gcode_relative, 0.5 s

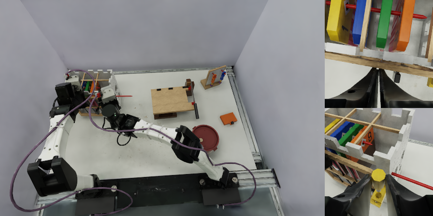R 394 227 249, 92 38 -10, 37 -93 -6, 19. L 412 353 217, 78 8 -62, 10 -99 0, 0. Camera -99 -21 995, 49 -3 -87, -7 -100 -1

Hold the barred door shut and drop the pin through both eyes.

T1 G91 G1 X1.4 Y-1.7 Z-1.9 A0.1 B-0.3 C0.0 S0.0
T2 G91 G1 X-1.0 Y0.8 Z-1.0 A0.1 B0.3 C0.3 S0.0
